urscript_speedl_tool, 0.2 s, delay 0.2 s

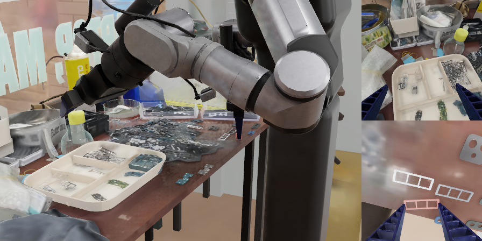R 167 490 1361, 0 100 0, 12 0 99, 51. L -202 304 1004, -61 58 54, 64 -4 76, 103. Camera 502, 0 32 95, 100 0 0

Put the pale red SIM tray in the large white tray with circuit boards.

speedl(in_tool([-0.002, 0.000, -0.028, 0.00, 0.00, 0.00]), a=5) # right
rq_move(147) # right
speedl(in_tool([0.000, 0.000, 0.000, 0.00, 0.00, 0.00]), a=5) # left
rq_move(0) # left
